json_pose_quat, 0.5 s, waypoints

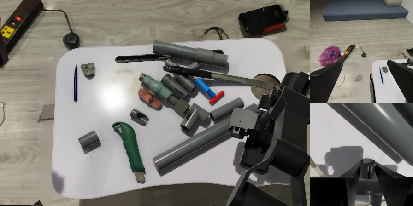R 228 -367 21, -3 0 -100, 93 -38 -3, 24. L 357 235 301, 79 1 -61, 2 -100 1, 86. Camera 28 -117 840, 34 0 -94, 1 -100 0
{"right": {"position": [0.228, -0.367, 0.021], "rotation": [0.008, -0.829, -0.559, 0.011], "gripper": 0.024}, "left": {"position": [0.357, 0.235, 0.301], "rotation": [0.001, 0.897, 0.013, 0.443], "gripper": 0.086}}

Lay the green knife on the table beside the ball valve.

{"right": {"position": [0.228, -0.368, 0.035], "rotation": [0.007, -0.829, -0.558, 0.010], "gripper": 0.044}}
